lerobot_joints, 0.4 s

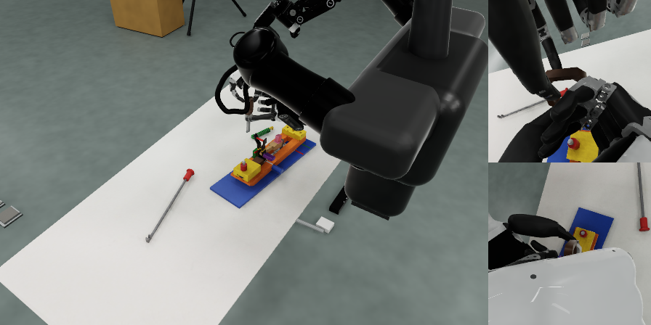R joints 116 -11 -24 75 -20 23 -26, 409 16 265, -32 38 -87, 93 27 -23, 27, tips -36 120 222, -31 164 205, -40 120 158, -60 125 150, -80 130 142. L joints -108 5 32 -114 133 -45 26, 404 24 214, 77 34 -54, 13 -91 -39, 22, tips 36 126 221, 32 164 207, 41 123 159, 61 128 151, 82 134 144. Camera -118 796 841, 43 -62 -65, -82 -57 0
{"right_j1.pos": 116.4, "right_j2.pos": -11.2, "right_j3.pos": -23.6, "right_j4.pos": 75.3, "right_j5.pos": -19.7, "right_j6.pos": 23.0, "right_j7.pos": -25.9, "right_grip.pos": 28, "right_thumb_x.pos": -36.2, "right_thumb_y.pos": 120.3, "right_thumb_z.pos": 221.5, "right_index_x.pos": -30.6, "right_index_y.pos": 164.4, "right_index_z.pos": 204.5, "right_middle_x.pos": -39.5, "right_middle_y.pos": 119.9, "right_middle_z.pos": 158.5, "right_ring_x.pos": -60.1, "right_ring_y.pos": 124.9, "right_ring_z.pos": 150.1, "right_little_x.pos": -80.2, "right_little_y.pos": 130.0, "right_little_z.pos": 142.2, "left_j1.pos": -108.3, "left_j2.pos": 4.6, "left_j3.pos": 31.7, "left_j4.pos": -114.4, "left_j5.pos": 133.3, "left_j6.pos": -45.4, "left_j7.pos": 26.4, "left_grip.pos": 23, "left_thumb_x.pos": 36.3, "left_thumb_y.pos": 126.3, "left_thumb_z.pos": 221.5, "left_index_x.pos": 32.0, "left_index_y.pos": 164.4, "left_index_z.pos": 207.1, "left_middle_x.pos": 40.9, "left_middle_y.pos": 122.6, "left_middle_z.pos": 159.0, "left_ring_x.pos": 61.3, "left_ring_y.pos": 127.7, "left_ring_z.pos": 150.9, "left_little_x.pos": 81.7, "left_little_y.pos": 134.4, "left_little_z.pos": 144.4}

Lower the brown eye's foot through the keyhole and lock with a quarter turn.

{"right_j1.pos": 116.3, "right_j2.pos": -11.6, "right_j3.pos": -23.6, "right_j4.pos": 75.9, "right_j5.pos": -20.5, "right_j6.pos": 22.5, "right_j7.pos": -25.3, "right_grip.pos": 0, "right_thumb_x.pos": -36.3, "right_thumb_y.pos": 131.0, "right_thumb_z.pos": 217.5, "right_index_x.pos": -31.5, "right_index_y.pos": 155.2, "right_index_z.pos": 203.5, "right_middle_x.pos": -39.5, "right_middle_y.pos": 119.9, "right_middle_z.pos": 158.5, "right_ring_x.pos": -60.1, "right_ring_y.pos": 124.9, "right_ring_z.pos": 150.0, "right_little_x.pos": -80.1, "right_little_y.pos": 130.0, "right_little_z.pos": 142.1, "left_j1.pos": -108.2, "left_j2.pos": 4.7, "left_j3.pos": 31.7, "left_j4.pos": -114.3, "left_j5.pos": 133.3, "left_j6.pos": -45.0, "left_j7.pos": 26.4, "left_grip.pos": 42, "left_thumb_x.pos": 36.3, "left_thumb_y.pos": 126.2, "left_thumb_z.pos": 221.5, "left_index_x.pos": 32.0, "left_index_y.pos": 164.2, "left_index_z.pos": 207.1, "left_middle_x.pos": 40.9, "left_middle_y.pos": 122.6, "left_middle_z.pos": 159.0, "left_ring_x.pos": 61.3, "left_ring_y.pos": 127.7, "left_ring_z.pos": 150.9, "left_little_x.pos": 81.7, "left_little_y.pos": 134.4, "left_little_z.pos": 144.4}
